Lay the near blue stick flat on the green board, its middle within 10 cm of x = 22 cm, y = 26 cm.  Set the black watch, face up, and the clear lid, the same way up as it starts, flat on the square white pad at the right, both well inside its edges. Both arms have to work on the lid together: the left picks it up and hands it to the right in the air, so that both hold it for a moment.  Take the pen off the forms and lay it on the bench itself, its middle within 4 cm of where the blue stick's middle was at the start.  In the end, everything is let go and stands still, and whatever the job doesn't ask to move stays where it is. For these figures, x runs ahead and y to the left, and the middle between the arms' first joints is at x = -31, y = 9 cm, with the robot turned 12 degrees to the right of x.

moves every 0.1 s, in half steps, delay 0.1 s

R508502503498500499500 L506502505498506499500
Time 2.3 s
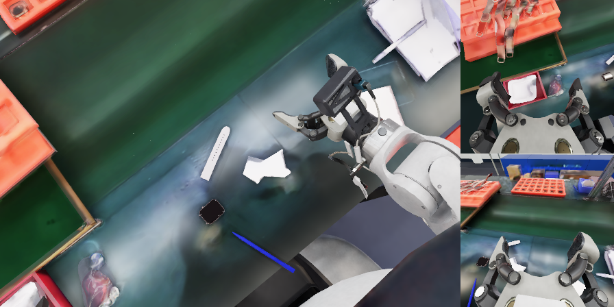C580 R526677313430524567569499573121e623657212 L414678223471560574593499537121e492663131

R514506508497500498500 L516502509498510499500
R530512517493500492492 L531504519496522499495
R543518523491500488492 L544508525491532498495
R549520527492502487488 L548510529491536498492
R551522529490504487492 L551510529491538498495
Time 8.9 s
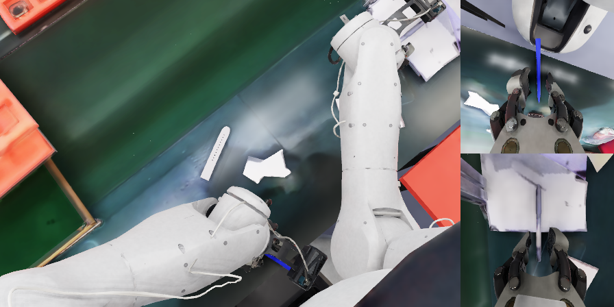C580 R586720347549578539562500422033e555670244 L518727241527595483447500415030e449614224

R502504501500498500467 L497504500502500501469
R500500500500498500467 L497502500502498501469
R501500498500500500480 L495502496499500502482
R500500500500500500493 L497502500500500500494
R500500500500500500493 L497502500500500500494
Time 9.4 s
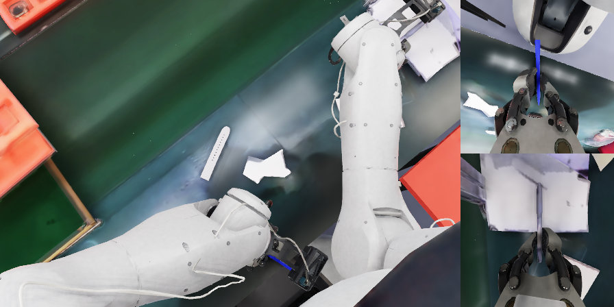C580 R587721347549578539563500422007e555670244 L518727241527595483447500415006e450612225

R500500500500500500493 L497500500500500500494
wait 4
R498498499500494500493 L497494500
R500496497500490500493 L497488500
R498492496500480500493 L492474501500496500494
R495492494500468500493 L486462502500494500494
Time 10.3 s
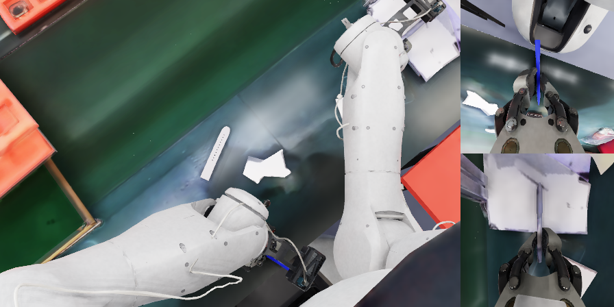C580 R586720348545578543569500428007e558671241 L516725241526595483448500415006e448610224

R496494492498464499493 L475460506500488500494
R499496492498464499493 L470462507501484498494
R502494494500462500493e581520469 L464468508501480498494e470462480
R505494494501462498493e595520471 L462472507500480500494e471464478
R509492494502462494493 L458476506500480500494
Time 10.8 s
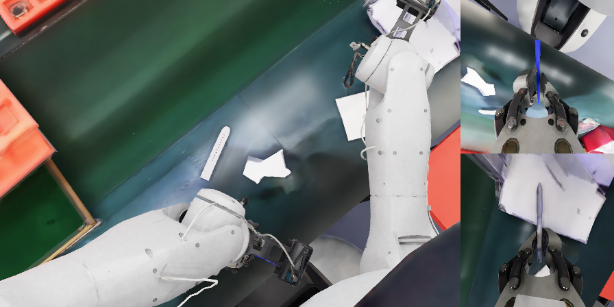C580 R585719346527579556589501455007e569674234 L508717242529595487460500408006e441603219

R502492494500462497493 L458478506500480500494
R500492493500462497493 L456480505500480500494
R503492492501462498493e569500482 L455480506500480500494
R502494491501462498493e570498483 L454482505500478500494
R502490491501462496493 L455484506501478498494
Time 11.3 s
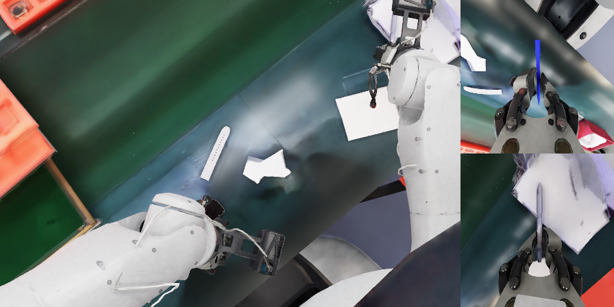C580 R583717345506578562599501489007e585675228 L496712244530595493478500402006e433598211

R495488486500462497493 L454486505500480500494
R496488482500464497493 L455486506500480500494
R491486473501464498493 L455486506500478500494e473498457
R482484464501466498493 L454488505500478500494e474500455
R474482455501470498493 L458488506501480498494
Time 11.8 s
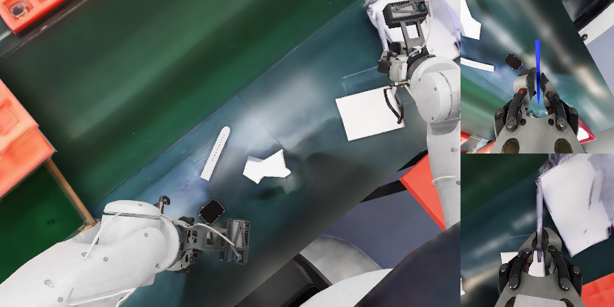C580 R578714338484578561597500526007e598672222 L483709245531595499498500400006e426595201

R464482448500472497493 L458488506501480498494
R458486443498472499493 L455490506501478498494
R456490442500474500493 L454490508500478500494
R459492441500476500493 L453490509500480500494
R457492440499474502493 L451492508500480500494
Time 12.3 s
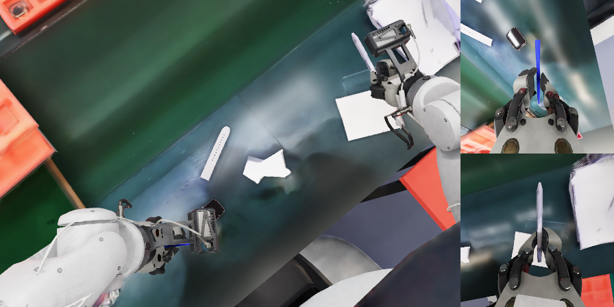C580 R569710326472578556589499546007e603668215 L472707246531595505515500401006e423594193

R457494440499474502493 L452492507500478500494e486504462
R459496441500476500493 L452492507500478500494e486506462
R457496440500476500493 L454494508501480498494
R457498440498474499493 L454494508501480498494
R459498439498474499493e530474480 L455494506501478498494
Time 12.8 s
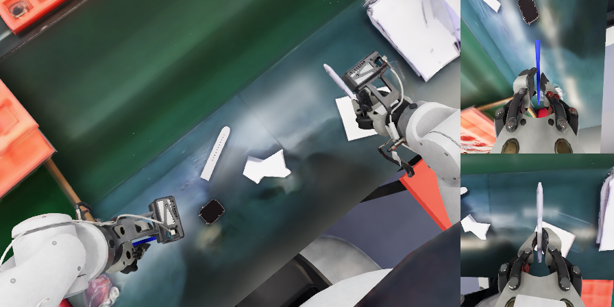C580 R558709311460578548576499565007e608663207 L460705247529595510533500405006e420594185

R460498440500474500493e532474481 L452494507500478500494
R460500440500474500493 L451496508500480500494
R460502440500474500493 L450496510500480500494
R459500439500474500493 L451496508500478500494
R461502438498474499493 L452496507500478500494e494510475
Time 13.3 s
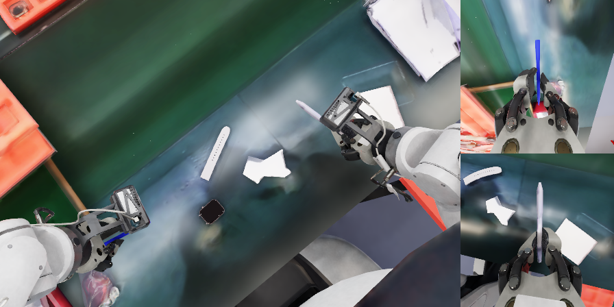C580 R548709296450578538559499581007e614657203 L447705249527595515550500413006e419594180

R461502438500474500493 L451498508500480500494e494512475
R461502438500474500493 L454500508501480498494
R461504435500474500493 L454500508501478498494
R461504438500474500493 L454500508501478498494
R463506437499474502493 L451500508500480500494
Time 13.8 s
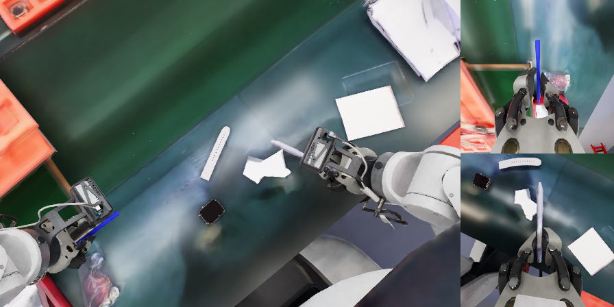C580 R537710279442578524537499593007e619653202 L433705250523595520566500425006e418596176

R464506438500474500493 L451502508500480500494
R465508436498474499493 L454504508502478501494
R464508435499474502493 L454504508502478501494
R465512436500474500493 L454506508501480498494
R469516434498474499493 L451506508501480498494e499518494
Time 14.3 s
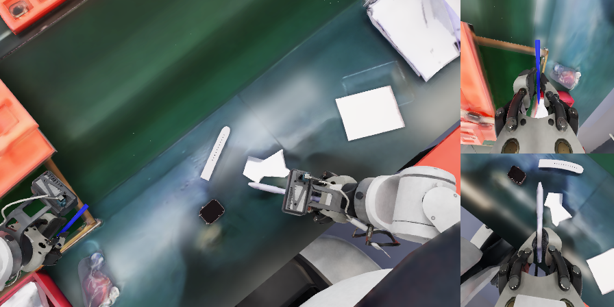C580 R530712265439578512518499598007e623652203 L422706252519595524578500437006e418597175

R468516436500474500493e518504523 L454508508501480498494e499520494
R470518437500474500493e515506526 L457510507501480498494
R473522439500476500493 L460514507500486500494
R476522449499480502493 L465516506500492500494
R482518461499486502493 L478512509
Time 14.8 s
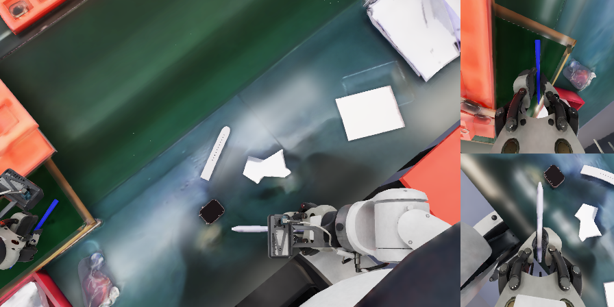C580 R523717250438578498497500600007e625653207 L410709252515595527586500449006e418600175

R489520474500492500493 L485512506
R491520478500494500493 L490512507
R493520482 L491512506
R492516487 L494510505
R494512488500496500493 L496508505
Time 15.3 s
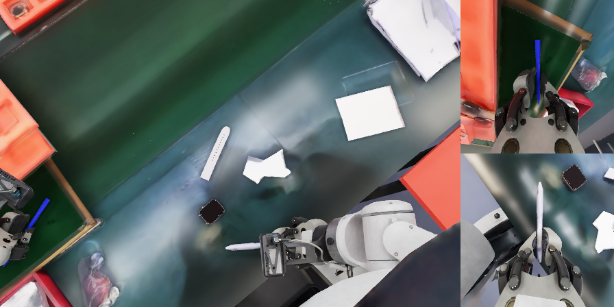C580 R521721245438578496493500600007e625654209 L406712253515595527586500449006e418603178

R496508492 L499506504
R496510495 L501506506
R496512495 L501506506
R496512495 L501506506
R498510496 L501506506
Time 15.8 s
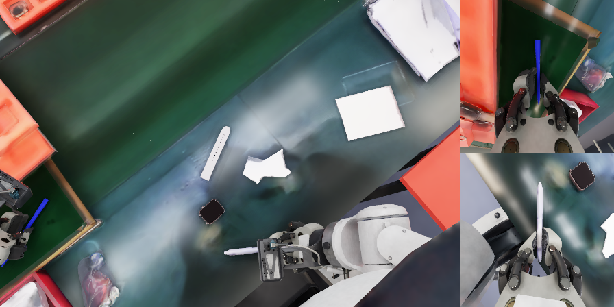C580 R520724244438578495491500600007e625654209 L405714253515595527586500449006e418604179

R500506497 L504504505
L505500504
L506498505
L505498506
L504498505
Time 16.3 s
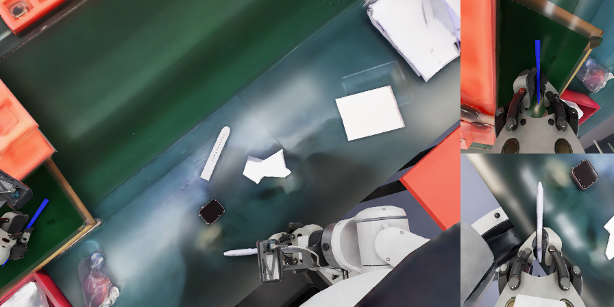C580 R520725243438578495491500600007e625654209 L405714253516595527586500449006e418604179

L502500504
hold
hold
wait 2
R499498502500500500521 L500500500500498500518
R499498502500500500521 L501498498500498500518
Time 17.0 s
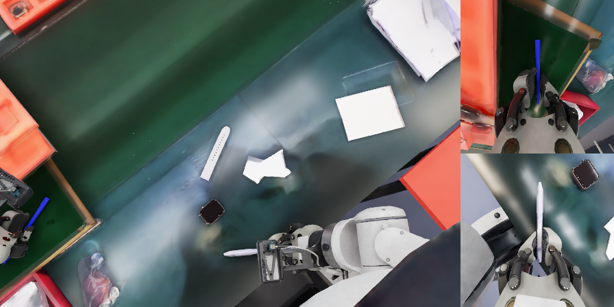C580 R520725243438578495491499600018e625654209 L406714254516595527586500449014e418604179

R497494500500500500516 L504490498500500500514
R497488500 L505482496
R489474504 L516470489500494500500
R483466510 L526462482500488500500
R474466515501496498500 L537468478500478500500
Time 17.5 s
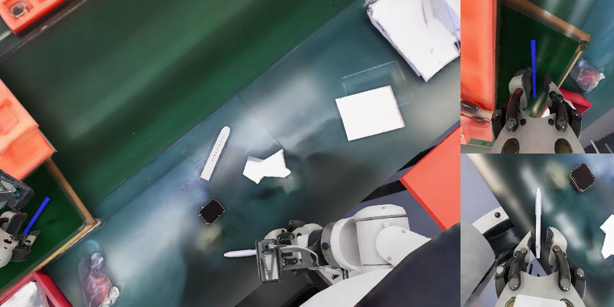C580 R519721244438579494491500600026e623656210 L409709252515595527588500453022e418602174

R468470519501492496500 L539478475499470502500
R462472521501486496506 L543488473498466499505
R459476524502480494506e458554559 L542490474498464499505
R459480527505478494508e460556580 L543496473498462499507
R463486529507476490505 L545496474498462499505e501514458
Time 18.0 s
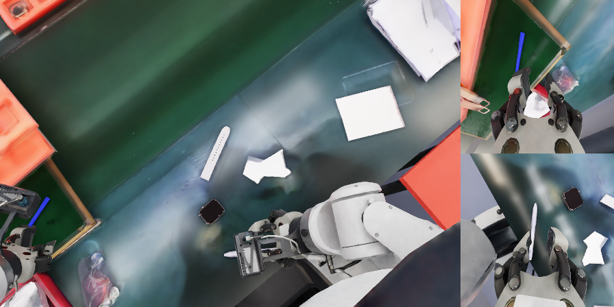C580 R510715249447583485474500597034e611666220 L419706245503595530599501488029e417599163

R462490527506478492507 L545500474498462499506e503518462
R457488527505478494505e451536591 L546506475500462497500
R459492524504478491508e455530606 L546510472500464497506
R465496533510476490506 L545512474500464497505
R463496529509476492507 L545516474497462498507
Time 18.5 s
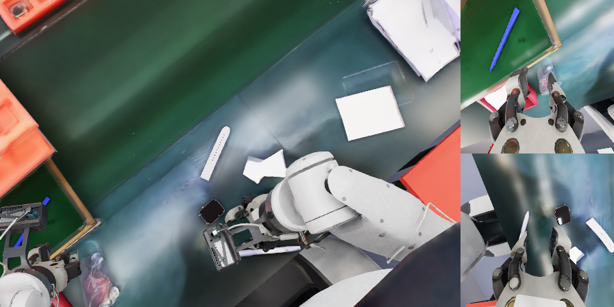C580 R502714253457588479457500590044e601673240 L427707240493595529598501520037e418603158

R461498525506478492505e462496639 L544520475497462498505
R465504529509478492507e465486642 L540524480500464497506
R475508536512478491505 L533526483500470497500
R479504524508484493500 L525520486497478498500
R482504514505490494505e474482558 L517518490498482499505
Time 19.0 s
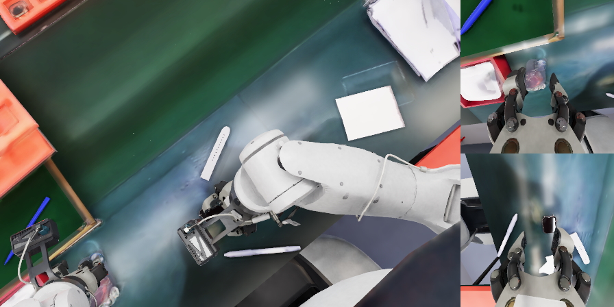C580 R494715258467592476441500581053e591672264 L435713235485596525587501550045e418609158

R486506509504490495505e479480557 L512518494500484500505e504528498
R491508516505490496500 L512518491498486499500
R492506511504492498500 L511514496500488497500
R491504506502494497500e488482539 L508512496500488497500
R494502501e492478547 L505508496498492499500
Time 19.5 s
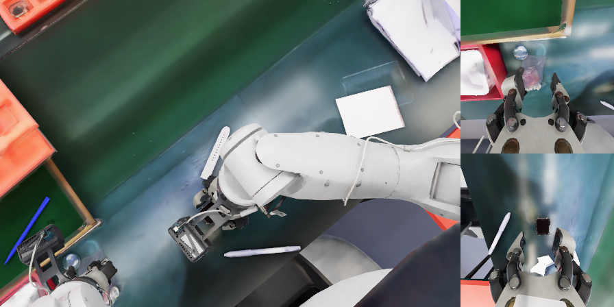C580 R492716259471593476436500577057e587669272 L437716234483596523581500559049e419613159

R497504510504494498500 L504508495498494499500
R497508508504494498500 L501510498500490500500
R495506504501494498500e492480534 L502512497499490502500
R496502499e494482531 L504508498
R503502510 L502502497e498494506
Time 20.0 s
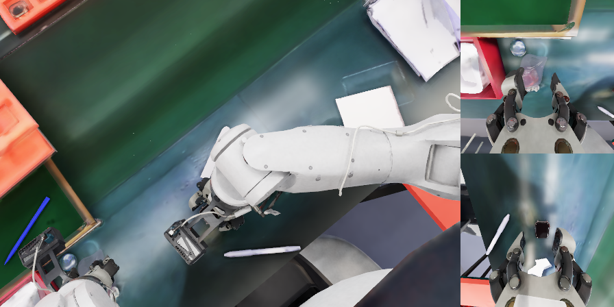C580 R491718261474593476433500574057e585665279 L437718234482596522577500564049e419615159

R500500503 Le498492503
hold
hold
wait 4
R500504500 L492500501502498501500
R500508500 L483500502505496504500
